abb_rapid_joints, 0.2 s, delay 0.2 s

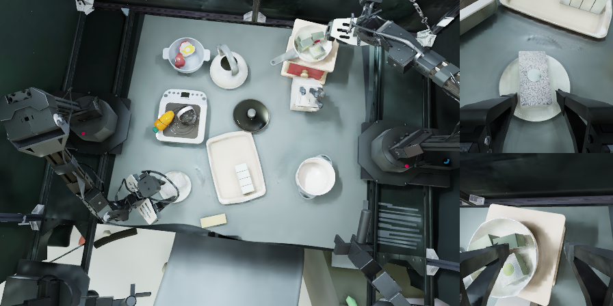R joints -50 -16 35 -15 38 50, 303 -245 175, 51 23 -83, 7 -97 -23, 62. L joints -65 15 41 55 58 -148, -191 216 23, 39 -60 -70, -77 -62 10, 48. Camera -262 24 1056, 20 1 -98, 10 -99 1
T_ROB_R: MoveAbsJ [-49.8,-15.6,34.8,-15.2,38.0,50.1], vmax, fine, tool0;
T_ROB_R: g_MoveTo 61.8;
T_ROB_L: MoveAbsJ [-65.1,14.6,40.9,55.0,57.8,-147.7], vmax, fine, tool0;
T_ROB_L: g_MoveTo 48.3;

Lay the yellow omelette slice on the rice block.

T_ROB_L: MoveAbsJ [-62.3,7.9,33.7,49.7,63.0,-131.4], vmax, fine, tool0;
T_ROB_L: g_MoveTo 54.2;
